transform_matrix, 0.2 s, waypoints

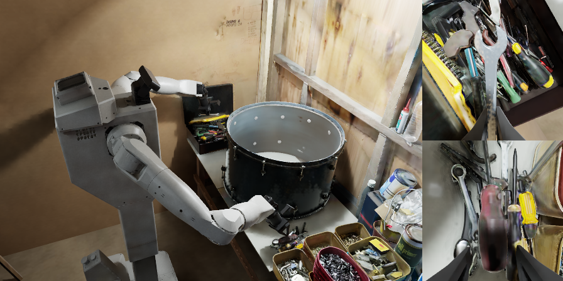R 652 -354 97, 45 -18 -87, 11 -96 26, 44. L 641 636 236, 29 8 -95, -53 -82 -23, 9. Base. Camera -146 -1382 1500, 31 77 -56, 93 -37 0
right matrix: 0.887 0.110 0.449 0.652 0.212 -0.960 -0.182 -0.354 0.411 0.256 -0.875 0.097; gripper: 0.044
left matrix: 0.798 -0.531 0.286 0.641 -0.572 -0.816 0.082 0.636 0.189 -0.229 -0.955 0.236; gripper: 0.009
base: 0.000 0.000 0.000

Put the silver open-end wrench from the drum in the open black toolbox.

right matrix: 0.892 0.125 0.435 0.644 0.225 -0.956 -0.187 -0.354 0.392 0.264 -0.881 0.088; gripper: 0.045
left matrix: 0.873 -0.399 0.282 0.644 -0.443 -0.889 0.115 0.655 0.204 -0.225 -0.953 0.181; gripper: 0.000
